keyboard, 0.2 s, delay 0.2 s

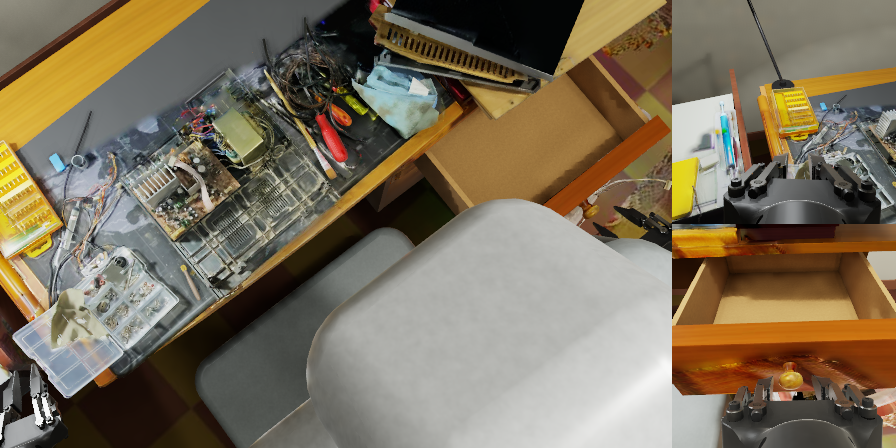R 454 1325 247, -45 67 59, 80 0 61, 46. L -397 1050 -7, -30 60 74, 92 -3 39, 25. Camera 1266, 0 98 18, 100 0 0

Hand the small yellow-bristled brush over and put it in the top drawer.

L> d1 f14 w25 k2 l3 x1
